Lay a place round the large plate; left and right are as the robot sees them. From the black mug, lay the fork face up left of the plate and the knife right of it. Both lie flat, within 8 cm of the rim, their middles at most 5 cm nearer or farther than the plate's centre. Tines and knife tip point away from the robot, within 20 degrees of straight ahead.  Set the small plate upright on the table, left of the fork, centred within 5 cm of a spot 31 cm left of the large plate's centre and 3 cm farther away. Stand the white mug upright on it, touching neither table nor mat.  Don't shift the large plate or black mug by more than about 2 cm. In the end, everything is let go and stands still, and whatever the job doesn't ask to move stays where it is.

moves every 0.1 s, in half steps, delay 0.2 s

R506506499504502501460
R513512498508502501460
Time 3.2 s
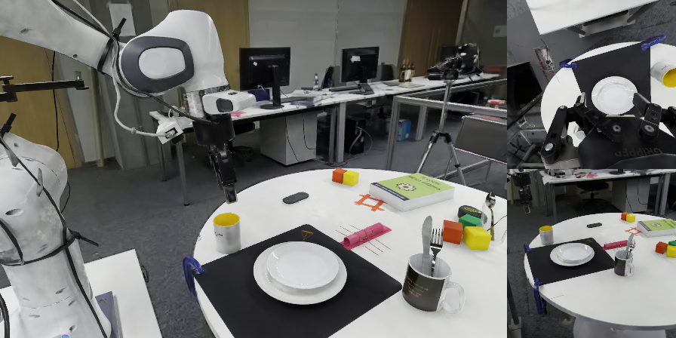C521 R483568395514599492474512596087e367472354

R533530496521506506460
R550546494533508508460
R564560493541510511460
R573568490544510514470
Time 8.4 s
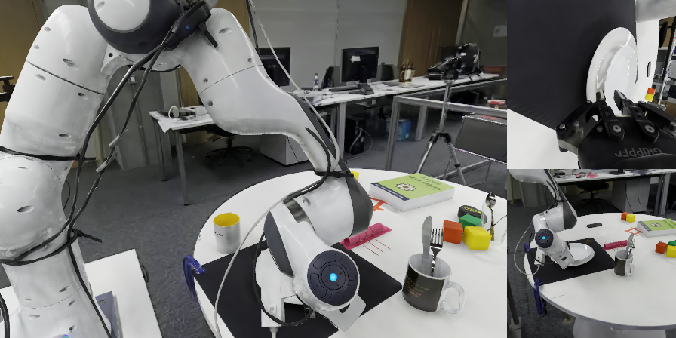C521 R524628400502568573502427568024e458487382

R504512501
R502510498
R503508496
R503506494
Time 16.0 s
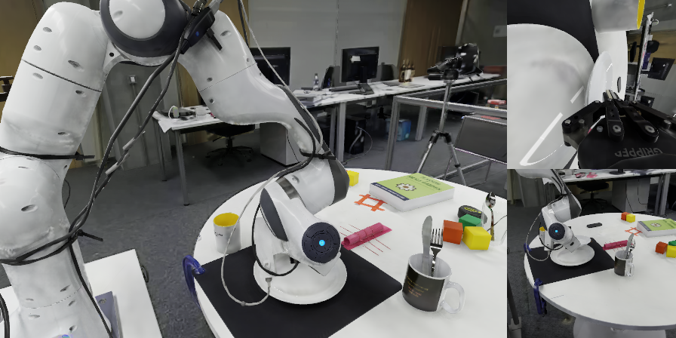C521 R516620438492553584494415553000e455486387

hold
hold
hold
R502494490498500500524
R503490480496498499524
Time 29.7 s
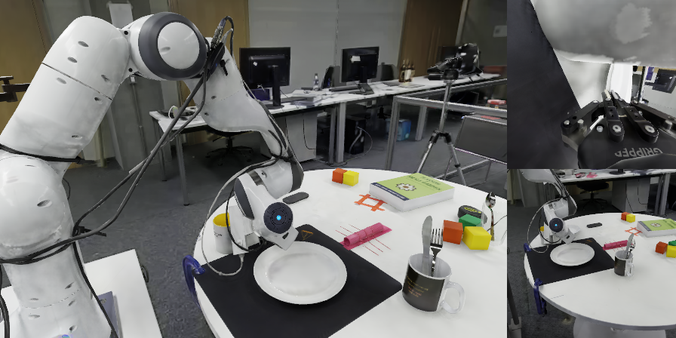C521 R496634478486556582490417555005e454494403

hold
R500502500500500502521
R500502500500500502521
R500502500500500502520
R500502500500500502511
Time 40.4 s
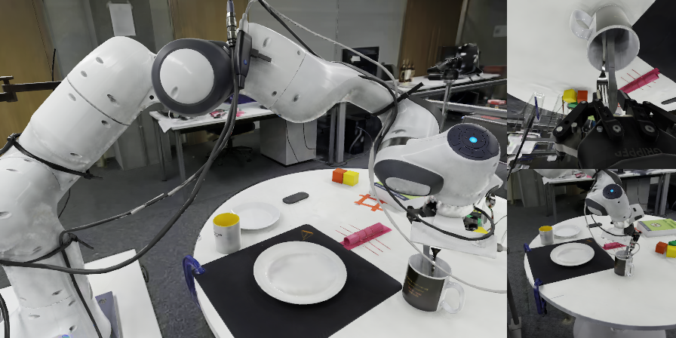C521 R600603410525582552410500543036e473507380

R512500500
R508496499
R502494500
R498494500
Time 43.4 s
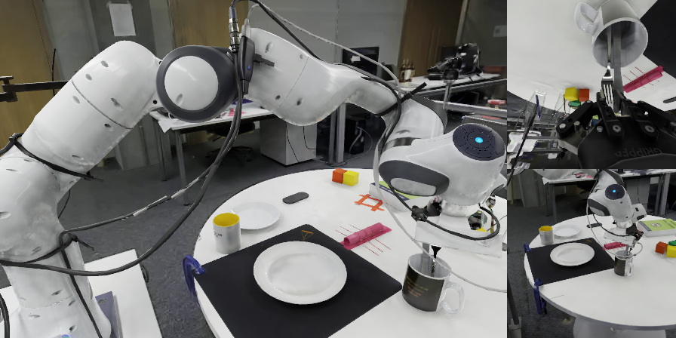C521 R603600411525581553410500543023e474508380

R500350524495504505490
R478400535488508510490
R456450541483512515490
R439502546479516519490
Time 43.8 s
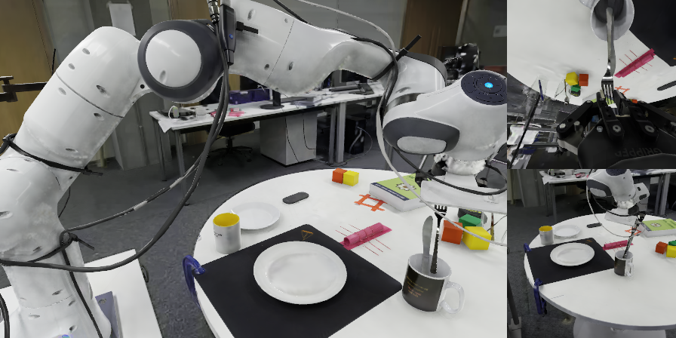C521 R603579414525580554410500543023e470501380

R425534548476518520490
R421546543476520520490
R423544537477522518490
R423538535477522516490
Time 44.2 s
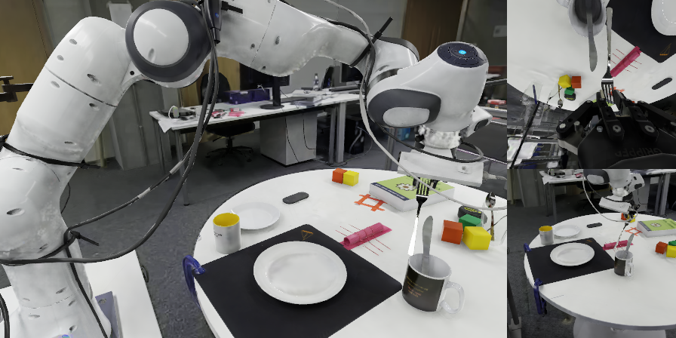C521 R594577422520587546412495547023e464495385

R425534534475522516490
R425532536475522514490
R426530538475522514490
R428532538478520512490
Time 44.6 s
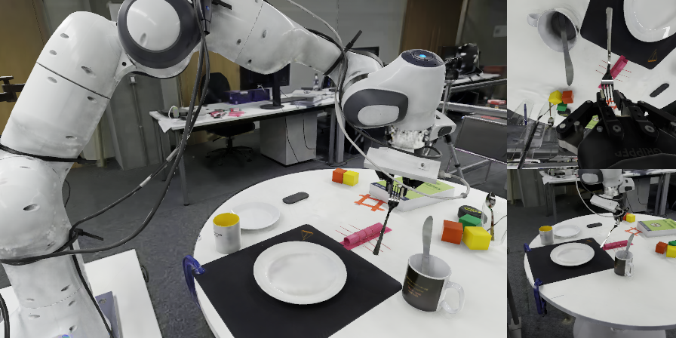C521 R581584428513593535417491555023e458491390

R428532538478520512490
R431532537478520512490
R432530539478520512490
R432530541477520514490
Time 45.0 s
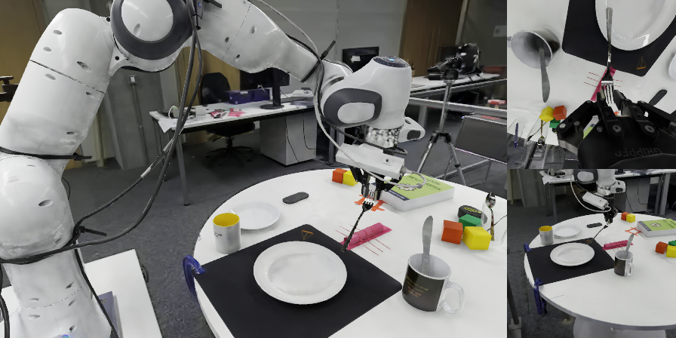C521 R569589435507597525423489563023e453489395

R430528541477520514490
R430528541475520514490
R432528541475520514490
R432528541475518514490
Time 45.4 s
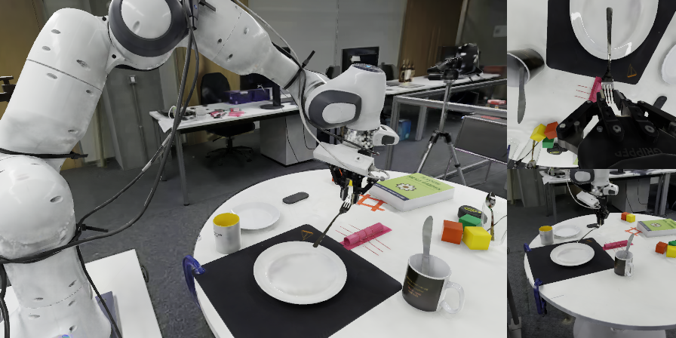C521 R557595442500599515429489570023e450488400

R434530541475518514490
R438532542475518514490
R440536542475520514490
R444540543473520514490
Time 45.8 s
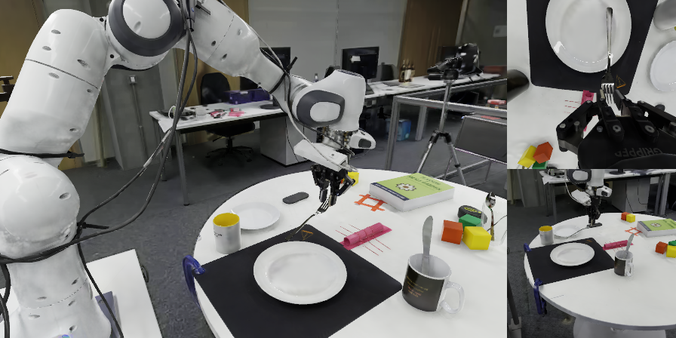C521 R543599448490599506436489576023e446488404

R445544545474518512490
R451550546474516512490
R457556549474516510490
R467566547476514508490
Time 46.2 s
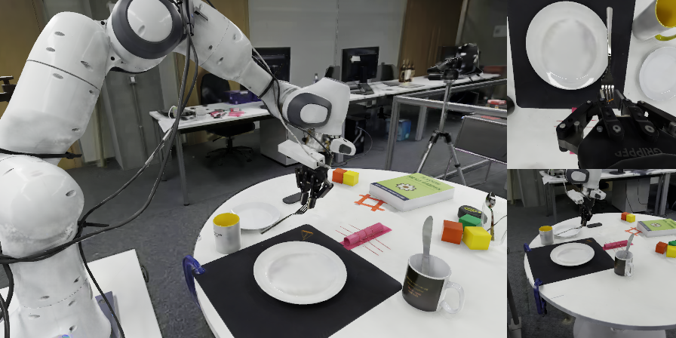C521 R530605453480598498444490582023e445490408

R474576544479514506490
R488588536481510505490
R497592532485508504490
R507572528488506500490
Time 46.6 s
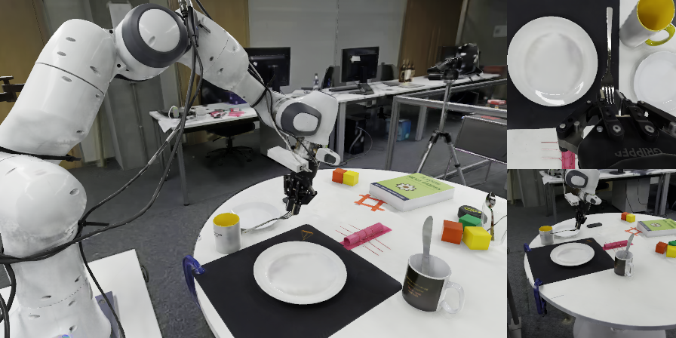C521 R521613458473596491449494586023e445494413

R516568525492506499490
R522560526494506497490
R524556526497506495490
R526554527499504496490
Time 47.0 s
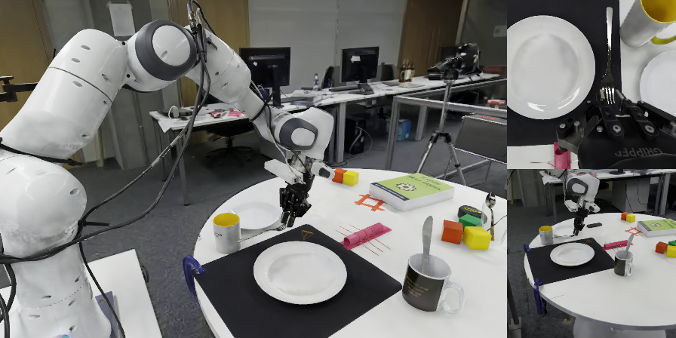C521 R517624459470594486451498587023e447500417

R526550527501504494490
R526546527501504494490
R526538527503504494490
R526534527503504496490
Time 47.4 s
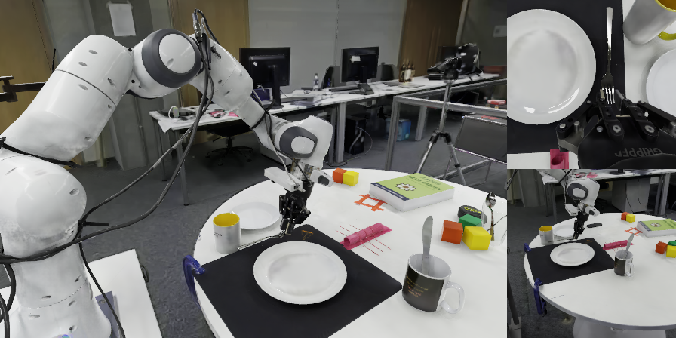C521 R517629459470594485451499587023e448503419

R526534527503504496490
R526532527501504496490
R526532525501504494490
R524530526501504494490
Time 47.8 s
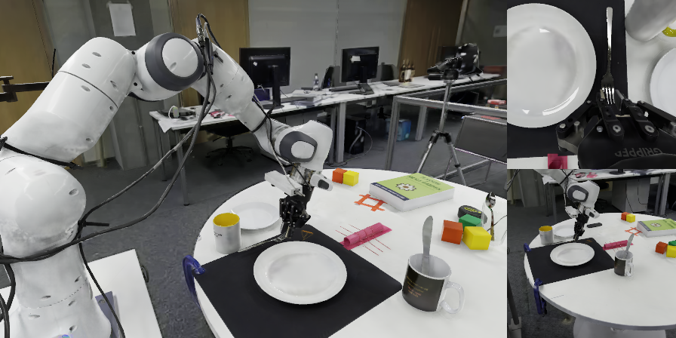C521 R517632459470594485451498587023e449505419

R524526526503504494490
R522522526503504496490
R522518526503504496490
R524516524503504496490
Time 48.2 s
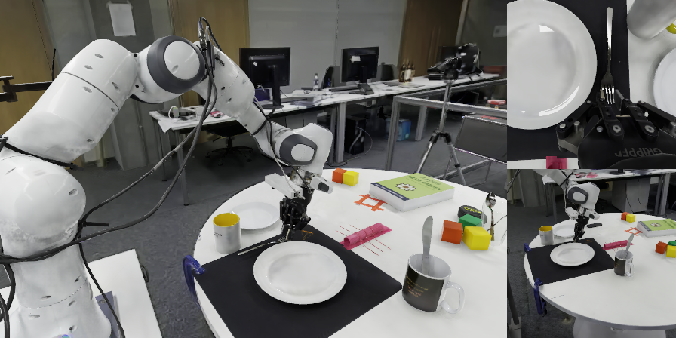C521 R518634459470594485451499587023e449506420

R524516524501504496490
R522516524
R521514522
R517510517
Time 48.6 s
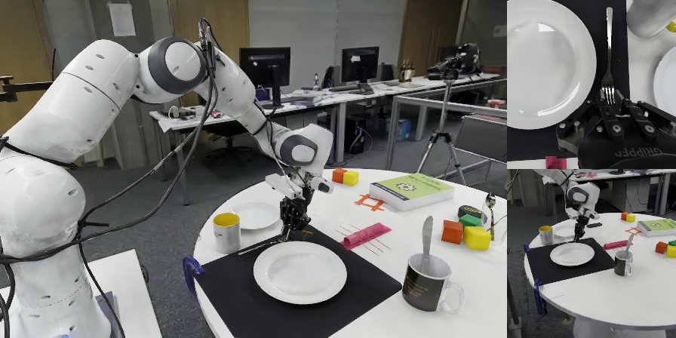C521 R518635460470594485452498587023e450507420

R512504510
R507500505
hold
hold
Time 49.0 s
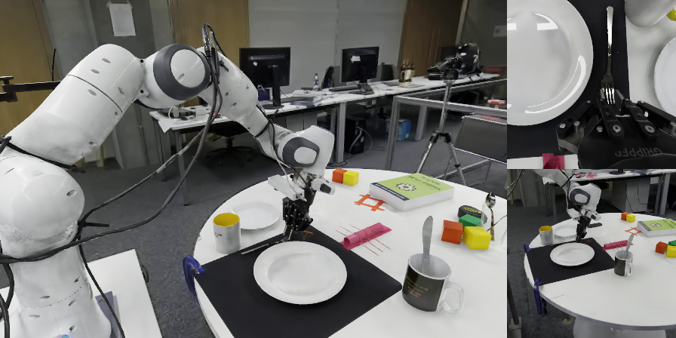C521 R520636462471595486453498588023e451510420

R497498495
R497498495
R497498495
R497498495
R497498495
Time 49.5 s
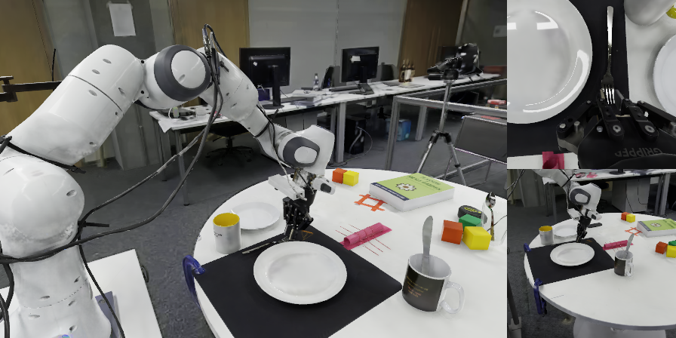C521 R521636463471595486453499588023e452510420

R497498495
R497498495
R497498495500500500514
R497498495500500500513
R497498495500500500513
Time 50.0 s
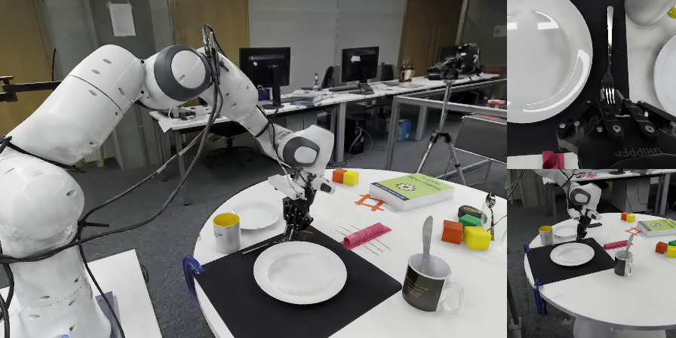C521 R521636463472595486453499588023e452510420

R498498498500500500507
R498494500
R500492502
R502464502505496497500
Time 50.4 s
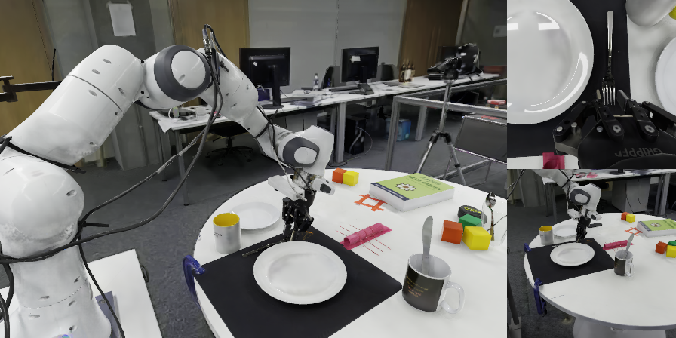C521 R520637462471595485452499588036e451509420

R505434505509494493500
R514390502514488488500
R517356497519484483500
R525354482521480481500
R530368467523480482500
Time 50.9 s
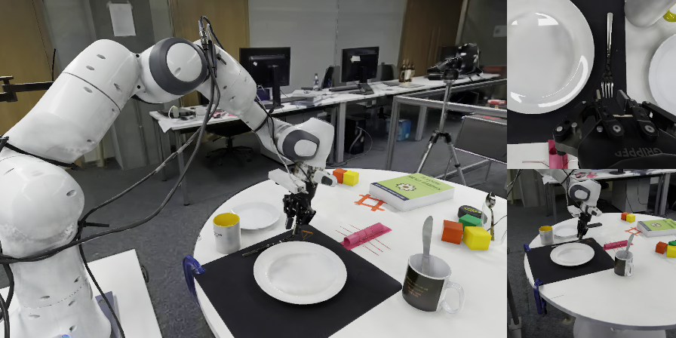C521 R523629463476596488450499587036e450505418

R537400450523478484500
R545428441521478483500
R554454434521480483500
R558466433519480483500
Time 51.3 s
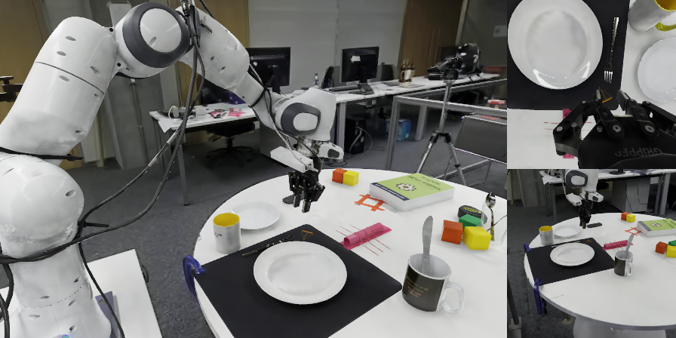C521 R530610460486599496443495582036e445492410

R562472434519480483500
R562474438521480483500
R563472442523480484500
R562472446523480484500
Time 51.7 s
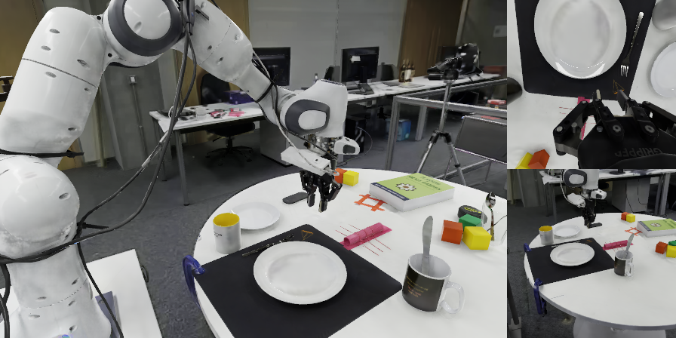C521 R540605449495600503436494577036e445487403

R564470448523480484500
R563470450523480484500
R563470450525480484500
R566472448525480482500
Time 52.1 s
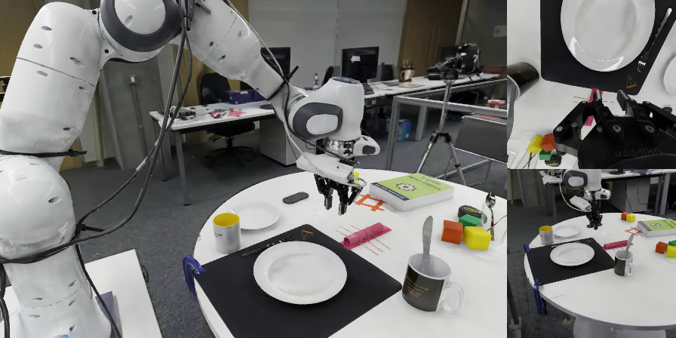C521 R550601439502599512429493570036e448485397

R568472449523480482500
R568472447523480482500
R570470449523480482500
R575468452523480482500
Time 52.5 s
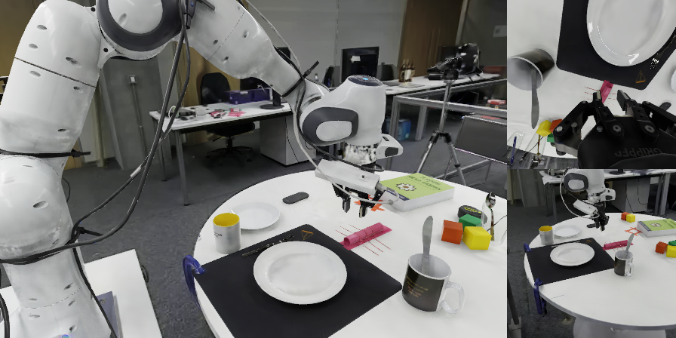C521 R560598430509597522423493563036e451484391

R580468451522482479500
R583468451522482479500
R587472452522482479500
R589476453522480479500
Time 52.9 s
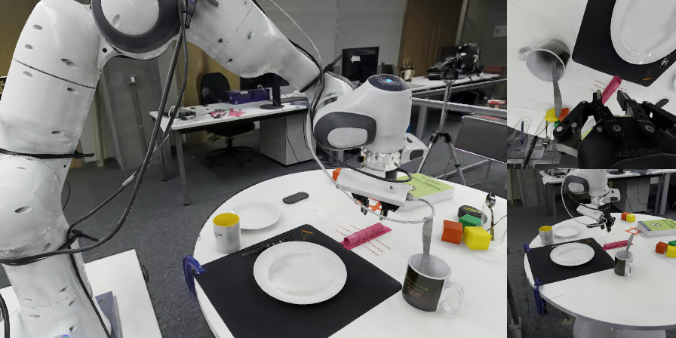C521 R569594420514594532418493556036e454484384

R591482453521480481500
R589484456521480481500
R572490472517484487500
R569494479517484487500
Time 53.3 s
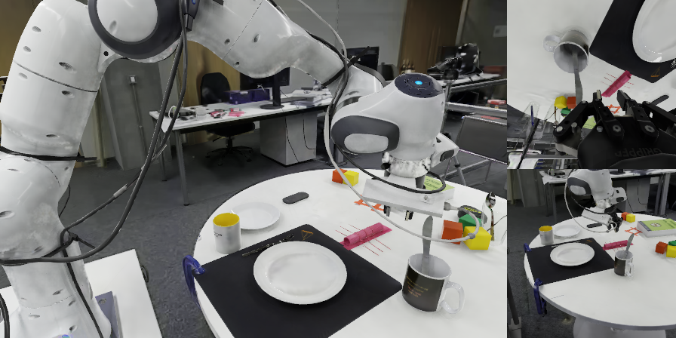C521 R579589411520589541413496550036e457486378

R563498489516486489500
R563498491516486489500
R549500496512490492500
R544508504510490492500
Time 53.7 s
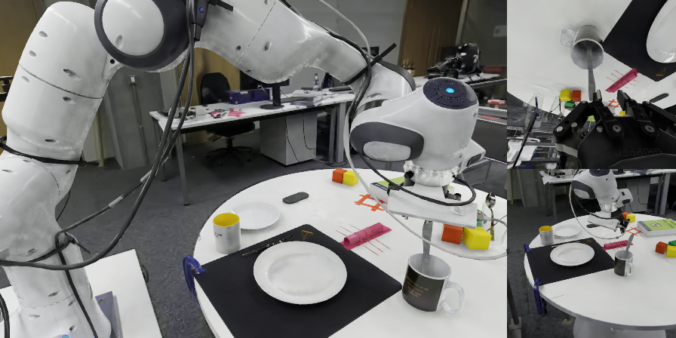C521 R587588405522585547411498545036e461489374

R541514511509492493500
R538518517509492493500
R534516514509494493500
R532516514507494495500
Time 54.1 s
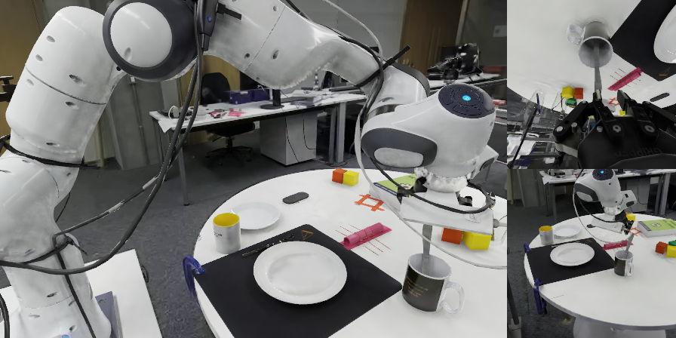C521 R590589404523584550410499543036e464492373

R530516513507494495500
R528514513507494495500
R524514512507496495500
R524512512507496495500
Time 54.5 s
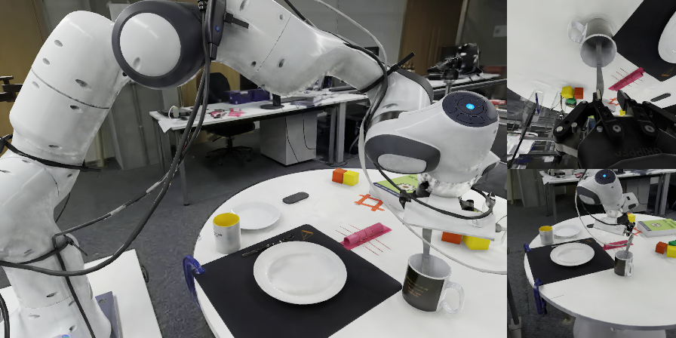C521 R592591405523583551409499542036e466494373

R523508510505496495500
R521504508505496495500
R521504506505496495500
R519502505505496495500
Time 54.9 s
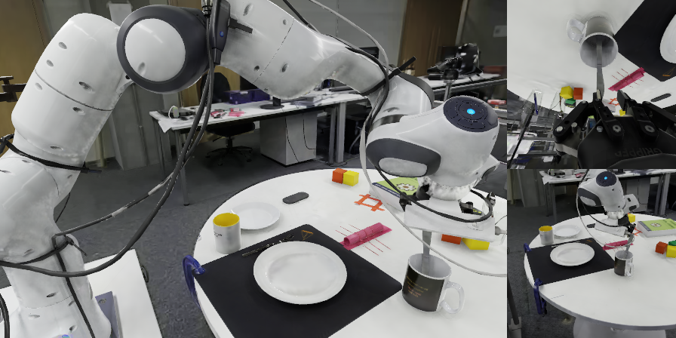C521 R593592406522583551409499541036e467496373

R519504505505496495500
R517504505
R511504504
R506502503
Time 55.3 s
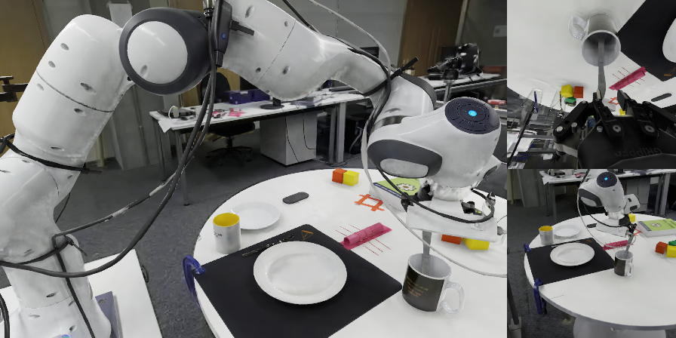C521 R594592407523582552408500540036e468497373

hold
hold
R498496500
R496498499
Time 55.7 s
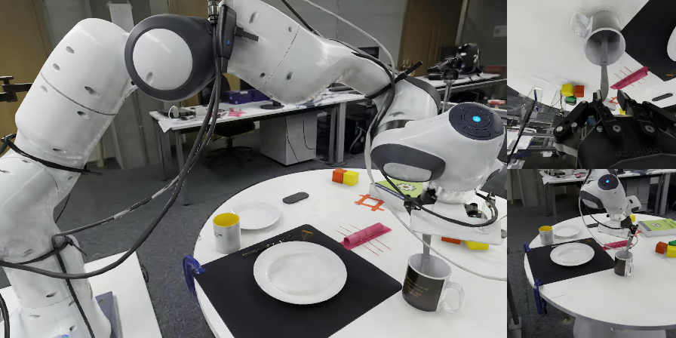C521 R596593407524581553408501540036e469498373

R496498499
R496500499
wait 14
R502514511500504500500
R508530522500506500500
R509530520500506500500
R516538523498506500500
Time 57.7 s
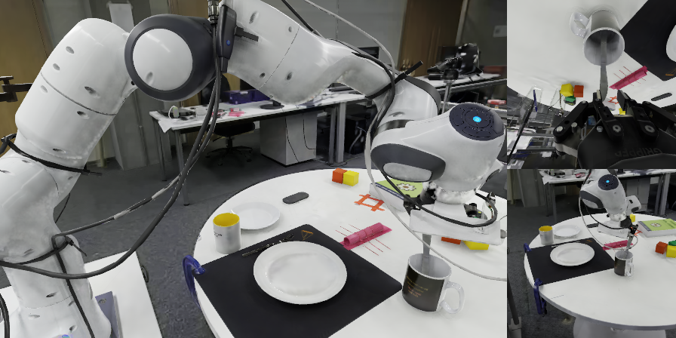C521 R595593408523581554408500539036e469498373

R523542522498506500500
R525536519498506498500
R527536519498506498500
R531532518498506498500
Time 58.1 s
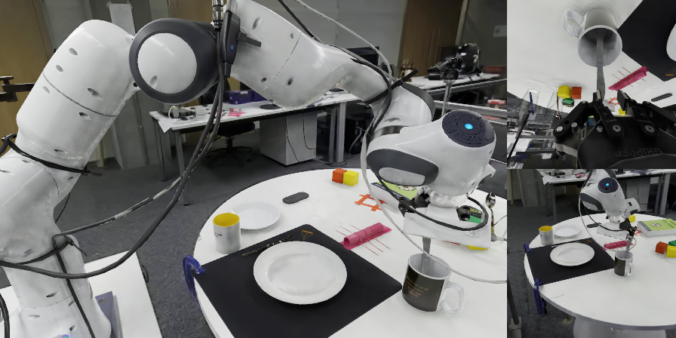C521 R594597411522581554408499540036e470499373

R532530516499506496500
R534524514499506496500
R534524514
R534524516
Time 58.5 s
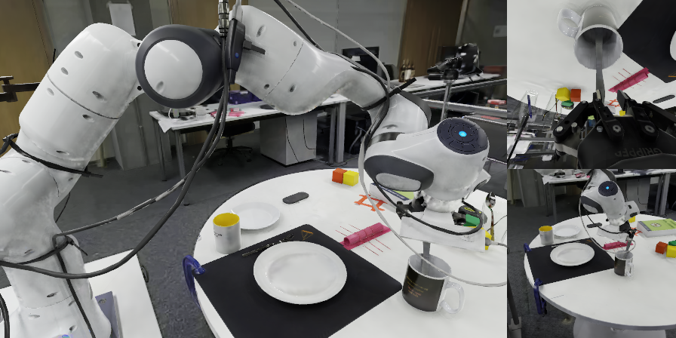C521 R594601413523582553409499541036e471501374

R534524516
R532522514
R532522514
R531518511
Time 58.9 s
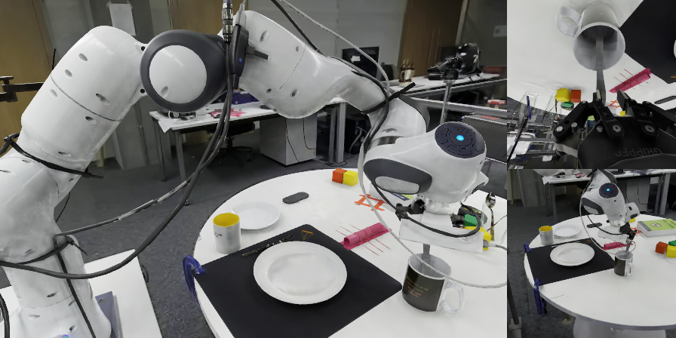C521 R595602414523582553409499541036e472502375

R531514509
R529512507
R529510507
R527510507
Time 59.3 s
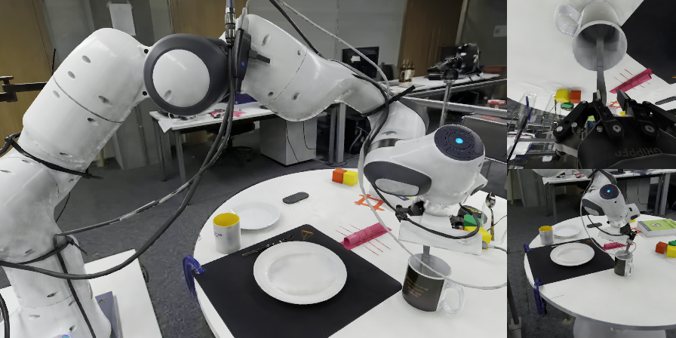C521 R595604414523582553409499541036e472504375

R527510507
R523512506
R518510503
R510506500
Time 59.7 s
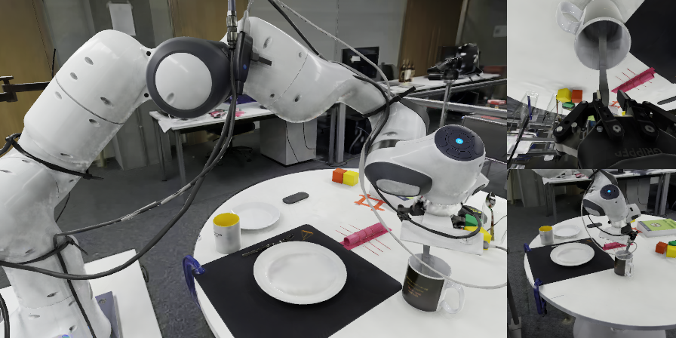C521 R597604415524581553409500542036e473505375

R505500497
R501496496
R499496496
R496496497
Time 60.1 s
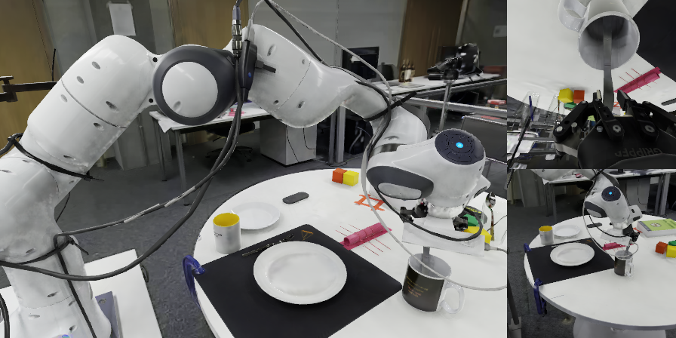C521 R599605416525581553410500543036e474507376

R494498499
R494498501
R494498501
R494498501
R494498499
R494498499
R494498499
R494498499
R494498499
R494498499
R494498499
R494498499
R494498499502498500464
R496498499502498500464
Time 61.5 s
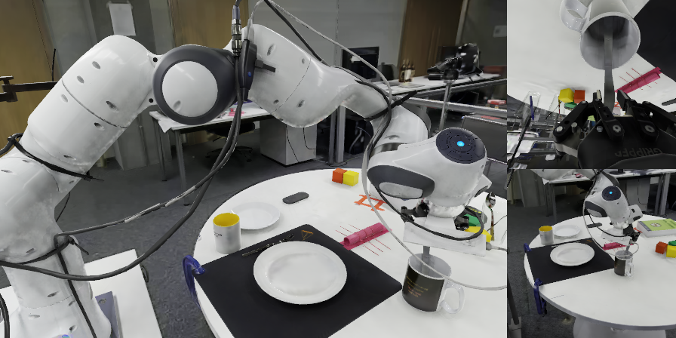C521 R599605415525581552410501543036e474507376

R498500500500500500467
R498500498500500500477
R500500498500500500479
R500500498500500500479
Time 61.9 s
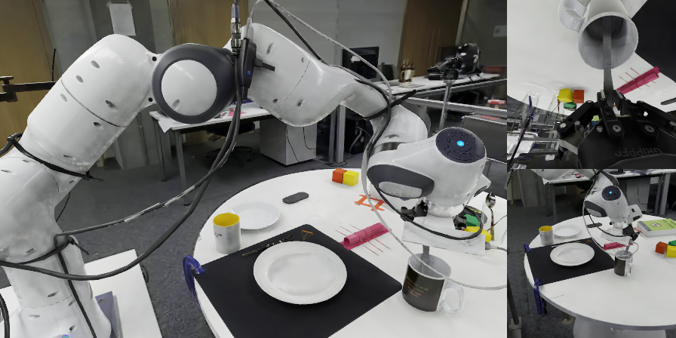C521 R599605415525581553410500543021e474506376

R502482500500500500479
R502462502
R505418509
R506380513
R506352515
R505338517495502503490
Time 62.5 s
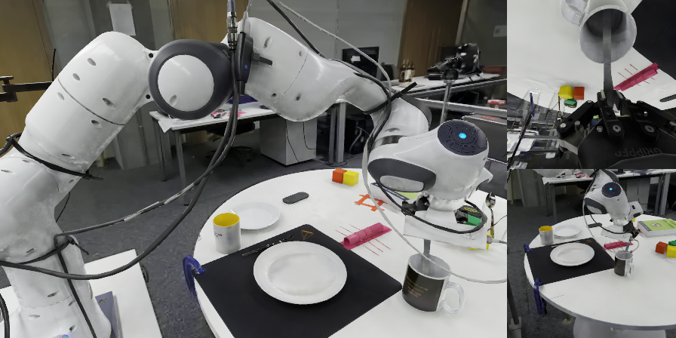C521 R599599416525581553410500543021e472504376

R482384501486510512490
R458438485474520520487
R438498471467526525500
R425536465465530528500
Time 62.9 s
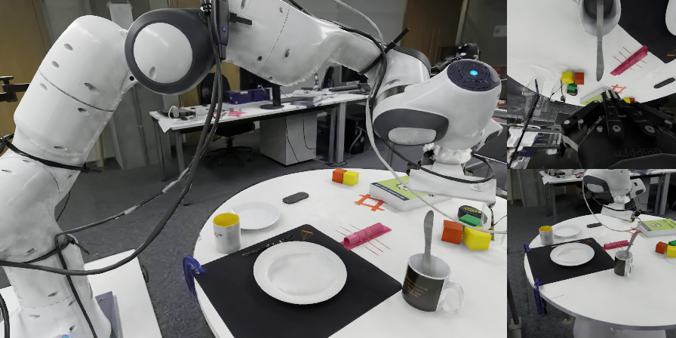C521 R598577417524582552410498545002e467496376

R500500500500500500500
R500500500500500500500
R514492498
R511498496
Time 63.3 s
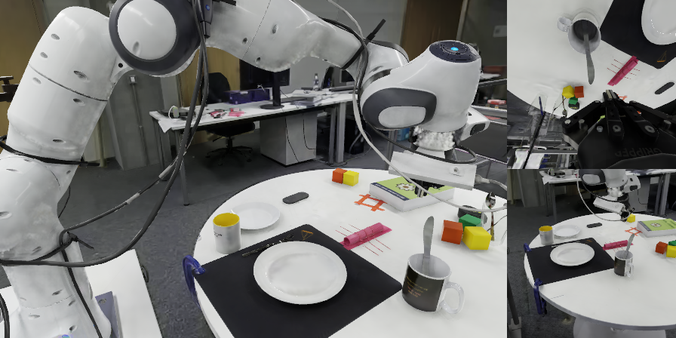C521 R591577415520589542415494552000e462491379

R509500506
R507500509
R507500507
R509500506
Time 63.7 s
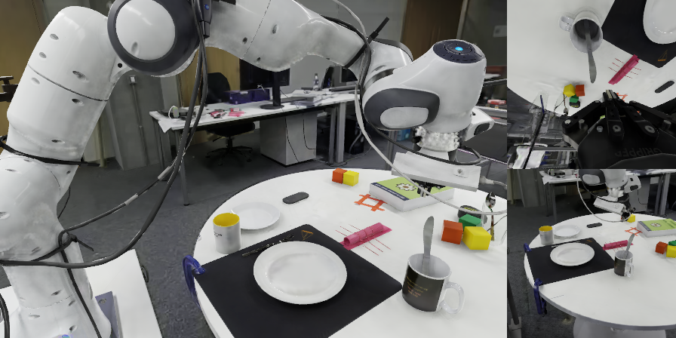C521 R591577413520588542415494553000e462491378

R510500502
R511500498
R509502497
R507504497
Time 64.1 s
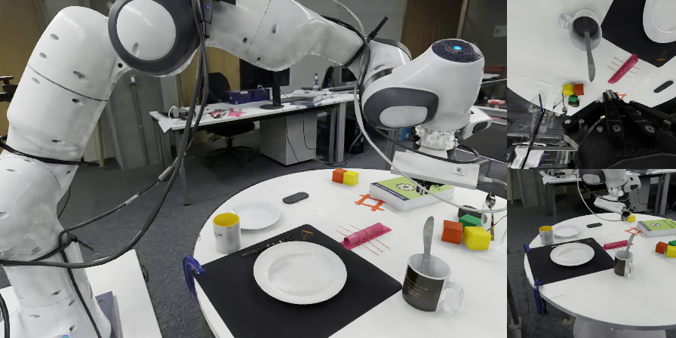C521 R591576415520588542415495552000e462491378

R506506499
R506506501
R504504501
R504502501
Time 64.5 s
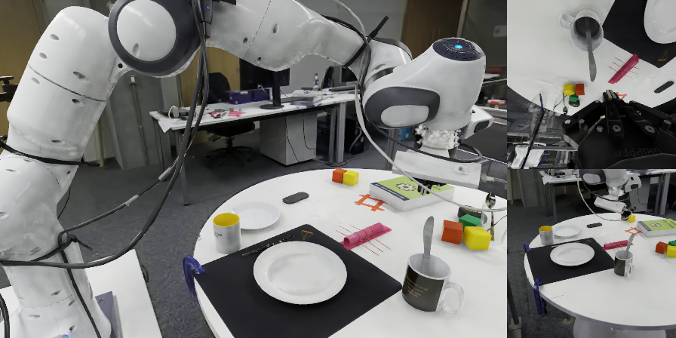C521 R592576414521588542415495552000e463491378

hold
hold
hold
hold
